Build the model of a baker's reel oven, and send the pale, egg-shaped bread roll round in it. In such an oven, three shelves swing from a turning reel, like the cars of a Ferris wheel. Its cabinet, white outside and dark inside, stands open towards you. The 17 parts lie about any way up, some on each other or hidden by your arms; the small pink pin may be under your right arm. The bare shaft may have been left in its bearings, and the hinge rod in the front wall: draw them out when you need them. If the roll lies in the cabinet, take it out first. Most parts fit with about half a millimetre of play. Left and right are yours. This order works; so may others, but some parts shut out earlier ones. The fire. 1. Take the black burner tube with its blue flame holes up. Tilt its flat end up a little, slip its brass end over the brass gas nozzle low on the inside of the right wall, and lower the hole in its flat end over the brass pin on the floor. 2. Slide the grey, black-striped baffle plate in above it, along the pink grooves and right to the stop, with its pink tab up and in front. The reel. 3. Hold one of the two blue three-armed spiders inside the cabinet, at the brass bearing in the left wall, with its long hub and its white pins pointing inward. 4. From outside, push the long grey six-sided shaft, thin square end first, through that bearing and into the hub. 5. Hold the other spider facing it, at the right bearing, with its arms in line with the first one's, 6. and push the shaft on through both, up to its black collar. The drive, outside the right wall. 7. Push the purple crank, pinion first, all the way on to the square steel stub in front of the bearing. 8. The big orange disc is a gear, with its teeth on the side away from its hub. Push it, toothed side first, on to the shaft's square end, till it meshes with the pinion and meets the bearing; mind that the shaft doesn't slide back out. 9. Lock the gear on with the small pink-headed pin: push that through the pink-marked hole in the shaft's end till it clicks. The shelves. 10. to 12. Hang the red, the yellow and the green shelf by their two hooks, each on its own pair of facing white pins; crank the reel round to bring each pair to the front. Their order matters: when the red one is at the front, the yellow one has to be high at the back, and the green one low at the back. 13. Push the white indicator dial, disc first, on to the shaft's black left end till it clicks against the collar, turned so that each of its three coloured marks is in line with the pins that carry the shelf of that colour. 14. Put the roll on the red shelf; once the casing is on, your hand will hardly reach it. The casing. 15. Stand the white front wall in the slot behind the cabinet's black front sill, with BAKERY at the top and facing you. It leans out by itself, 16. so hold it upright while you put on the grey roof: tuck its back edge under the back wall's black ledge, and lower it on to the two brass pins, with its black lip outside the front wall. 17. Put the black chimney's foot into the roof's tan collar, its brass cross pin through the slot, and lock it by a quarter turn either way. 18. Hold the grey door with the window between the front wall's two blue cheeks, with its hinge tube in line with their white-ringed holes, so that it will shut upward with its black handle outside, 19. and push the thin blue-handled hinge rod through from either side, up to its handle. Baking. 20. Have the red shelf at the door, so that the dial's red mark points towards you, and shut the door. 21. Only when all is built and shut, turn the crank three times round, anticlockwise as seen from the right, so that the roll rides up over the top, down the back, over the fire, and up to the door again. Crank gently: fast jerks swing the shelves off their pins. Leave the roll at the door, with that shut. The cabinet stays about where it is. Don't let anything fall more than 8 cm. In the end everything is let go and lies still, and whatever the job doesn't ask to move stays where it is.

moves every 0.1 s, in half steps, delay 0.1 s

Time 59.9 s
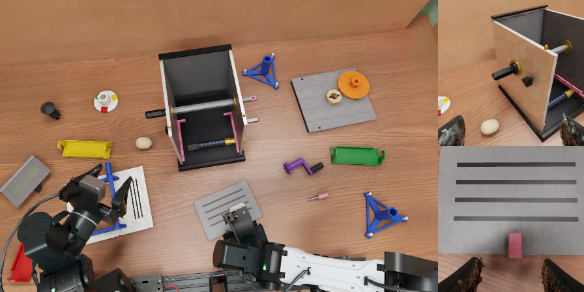C570 R508729269478586546591502541041 L442670292537524590592504461070

R497526512
R497522508
R495520508
R495520508
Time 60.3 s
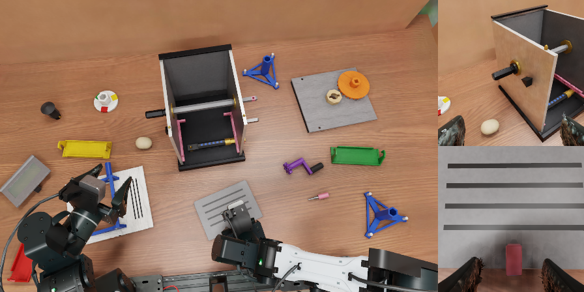C570 R508733271478586546591501540041 L442670292537524590592504461070

R497520508
R497520508
R498516506
R500512504
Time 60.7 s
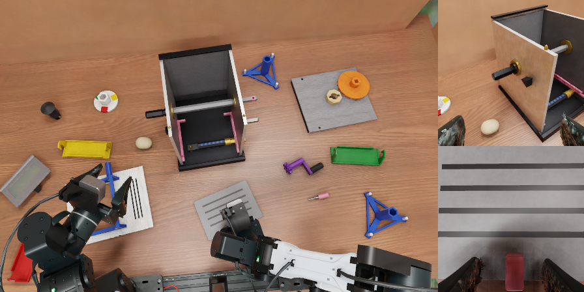C570 R507735272479586546591501540041 L442670292537524590592504461070

R498510502
R498508502
R498508502
R498506502
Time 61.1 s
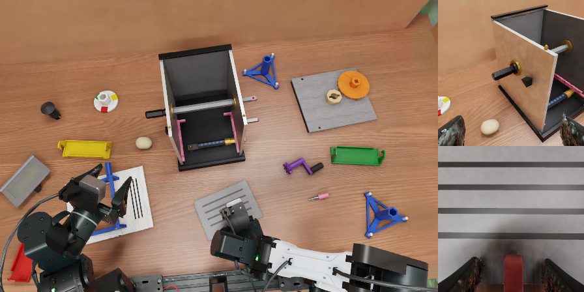C570 R507736273479586546591501541041 L442670292537524590592504461070

R498506500
R498504500
R498504500
R498504500
R498504500
R498504500
R498504502
hold
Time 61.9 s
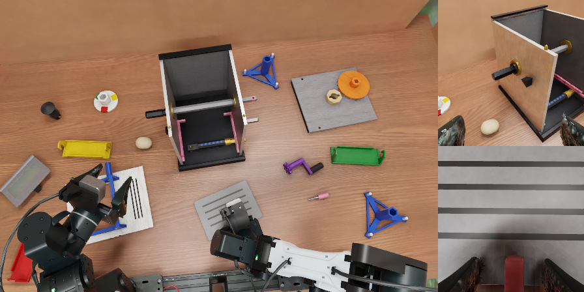C570 R507737273479587545591501541041 L442670292537524590592504461070

hold
hold
hold
R500500500500500500460
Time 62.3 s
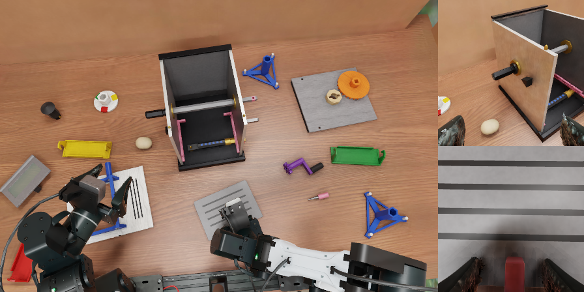C570 R507737273479587544591501542041 L442670292537524590592504461070

R500500500500500500460
R500500500500500500485
R500500498500502500489
R500500498500502500489
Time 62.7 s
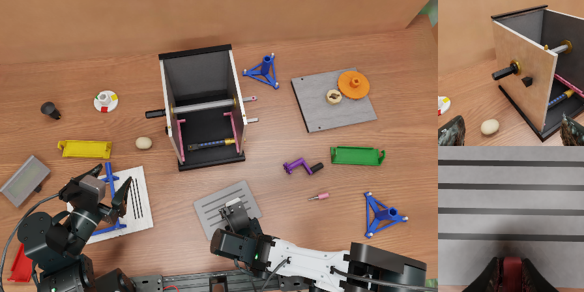C570 R507737273479587545591501542012 L442670292537524590592504461070

R500500500500502502489
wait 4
R500494498
R500488498
R500472500
R496456502
R477438518502508504490
R455426535502514506490
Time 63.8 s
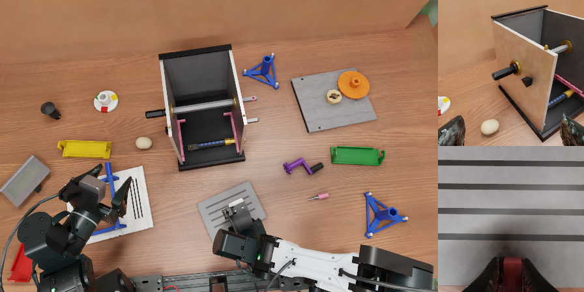C570 R510735272483589543591497542012 L442670292537524590592504461070

R436424557503522510490
R437438562503526508490
R448456556502524504490
R456466551504522504490
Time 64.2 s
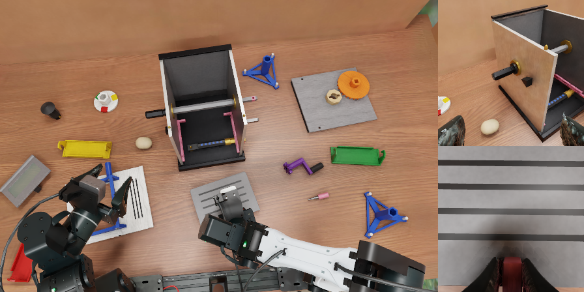C570 R503727279487589544595498532012 L442670292537524590592504461070

R462470547504518504490
R469474542504516504490
R473476536506514504490
R474476530506510504490
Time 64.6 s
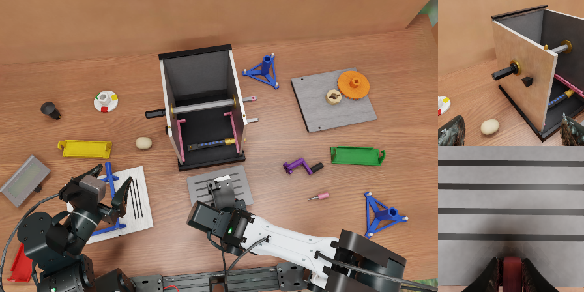C570 R499726284491589544597498524012 L442670292537524590592504461070

R478478528506508502490
R480480531506508502490
R482484531506506502490
R484482527506506502490
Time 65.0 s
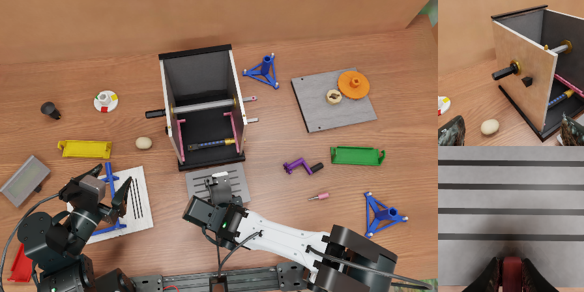C570 R497727287493590544598498521012 L442670292537524590592504461070

R482482523508504505490
R480480523508502505490
R480480521508502505490
R482480521508502505490
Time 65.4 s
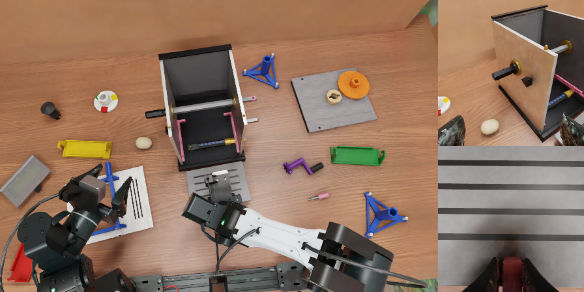C570 R497728288494590544598498519012 L442670292537524590592504461070

R483478519508502505490
R483476519508502505490
R483478517508502505490
R483478517508502505490
R483478517508502505490
R483478517508500505490
R483478517508500505490
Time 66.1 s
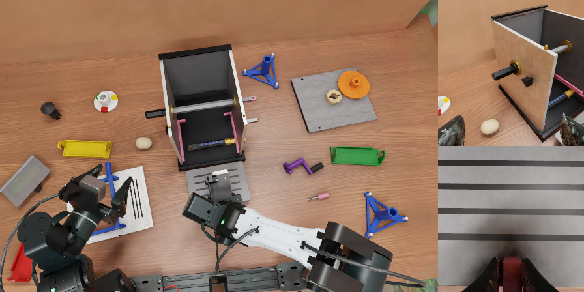C570 R497728288493590544598498519012 L442670292537524590592504461070

R487480515506502502490
R489482515506502502490
R489482515506502502490
R493484514
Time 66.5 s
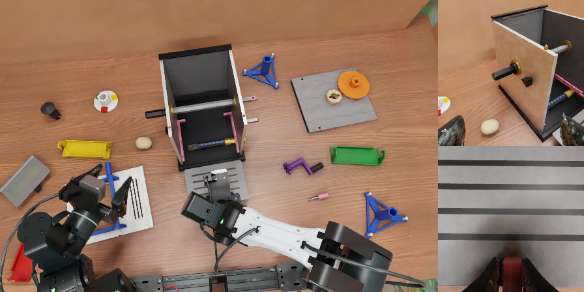C570 R496727289492589544598499519012 L442670292537524590592504461070

R491484513
R491484511
R491484511
R491484511
R491484511
R491484511
R495488510
R500494506
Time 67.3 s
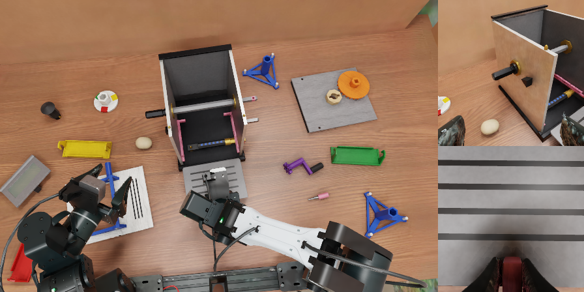C570 R495725290491589546598500519012 L442670292537524590592504461070

R502498502
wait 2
R502498502
R500498504
R500500506
R499500508
